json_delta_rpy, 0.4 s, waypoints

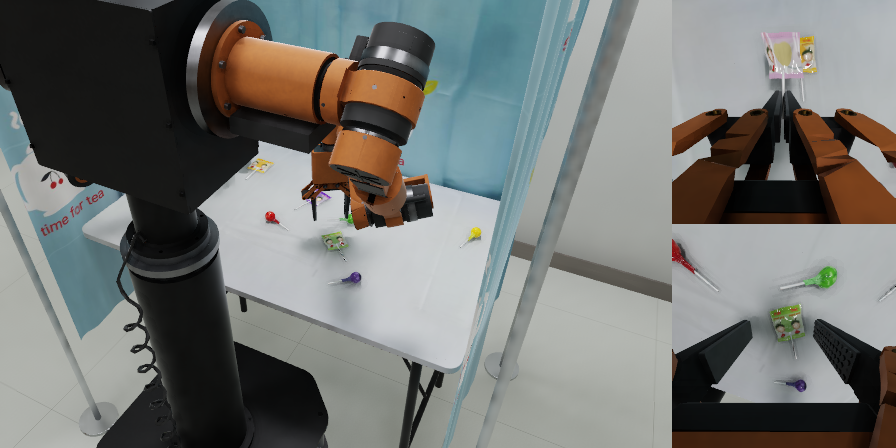R 421 -102 69, -1 -1 -100, 54 -84 0, 68. L 545 261 70, 37 -5 -93, -12 -99 0, 3. Camera -544 -562 902, 71 33 -63, 43 -90 1

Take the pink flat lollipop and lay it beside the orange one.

{"right": {"position": {"x": -5.3, "y": -12.8, "z": -9.3}, "rotation": {"roll": 0.3, "pitch": -0.8, "yaw": 12.1}, "grip": 0.97}, "left": {"position": {"x": 24.0, "y": 40.9, "z": -32.2}, "rotation": {"roll": 0.1, "pitch": -0.3, "yaw": 6.5}, "grip": 0.00}}
